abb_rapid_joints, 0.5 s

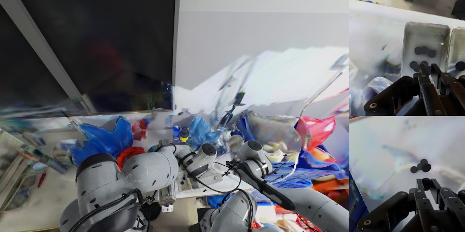R joints 42 -56 -83 -160 -72 119 25, 303 -408 93, 0 0 -100, 13 99 1, 18. L joints -54 -5 -5 -144 -1 139 -76, 236 -142 159, -1 1 -100, -28 96 1, 14. Camera -52 35 1065, 65 -3 -76, 0 -100 3
T_ROB_R: MoveAbsJ [41.9,-56.4,-83.0,-160.5,-71.6,119.5,25.2], vmax, fine, tool0;
T_ROB_R: g_MoveTo 17.6;
T_ROB_L: MoveAbsJ [-53.9,-4.9,-5.1,-143.6,-1.4,138.7,-76.2], vmax, fine, tool0;
T_ROB_L: g_MoveTo 13.9;

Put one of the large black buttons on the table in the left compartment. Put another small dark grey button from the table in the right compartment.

T_ROB_R: g_MoveTo 0.0;
T_ROB_L: MoveAbsJ [-54.0,0.0,-5.2,-145.3,-0.2,145.6,-76.3], vmax, fine, tool0;
T_ROB_L: g_MoveTo 27.1;
